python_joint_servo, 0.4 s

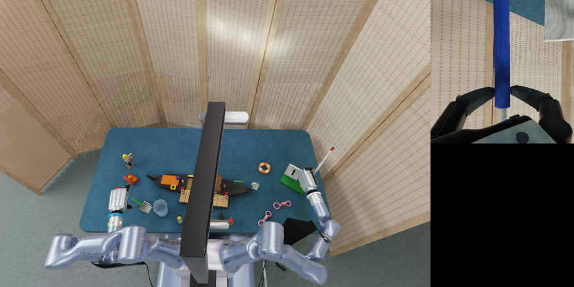R joints -12 -105 110 -70 -46 -47 -171, 400 -557 195, 55 -73 -40, 79 61 -2, 17, tips 3 78 130, 5 120 137, -7 87 84, -25 86 81, -44 91 80. L joints 5 -67 -2 -112 87 91 23, 274 377 172, 46 -27 -85, 89 20 42, 98, tips -2 38 136, -2 153 144, 11 83 87, 29 83 82, 48 89 80. Camera -164 -31 1333, 55 0 -83, 2 -100 2
right.servo_j([-0.217, -1.835, 1.925, -1.215, -0.799, -0.828, -2.981])
right.gripper.move(0.017)
right.move_thumb(0.003, 0.078, 0.130)
right.move_index(0.005, 0.120, 0.137)
right.move_middle(-0.007, 0.087, 0.084)
right.move_ring(-0.025, 0.086, 0.081)
right.move_little(-0.044, 0.091, 0.080)
left.servo_j([0.089, -1.170, -0.036, -1.955, 1.522, 1.585, 0.393])
left.gripper.move(0.098)
left.move_thumb(-0.002, 0.038, 0.136)
left.move_index(-0.002, 0.153, 0.144)
left.move_middle(0.011, 0.083, 0.087)
left.move_ring(0.029, 0.083, 0.082)
left.move_little(0.048, 0.089, 0.080)

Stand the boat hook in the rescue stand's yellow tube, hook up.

right.servo_j([-0.149, -1.870, 1.972, -1.113, -0.780, -0.856, -3.080])
right.gripper.move(0.000)
right.move_index(0.005, 0.120, 0.136)
left.move_thumb(-0.001, 0.038, 0.136)
